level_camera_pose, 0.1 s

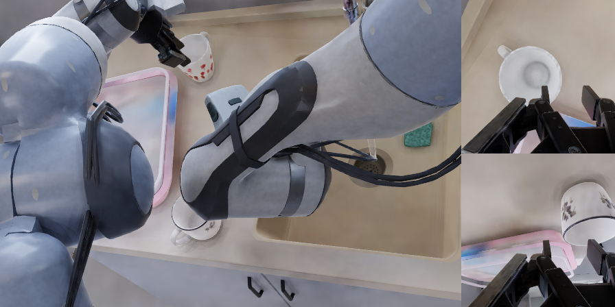R -280 741 424, -62 77 14, -26 -4 -96, 46. L -344 726 728, 19 96 19, 32 13 -94, 42. Camera 856, -26 81 52, 95 31 0
R430685356438577514474496404046 L414681432519596519532513406042

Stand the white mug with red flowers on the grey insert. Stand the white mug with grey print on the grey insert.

R429686355437577513475496403046 L415682433520596521533513407042
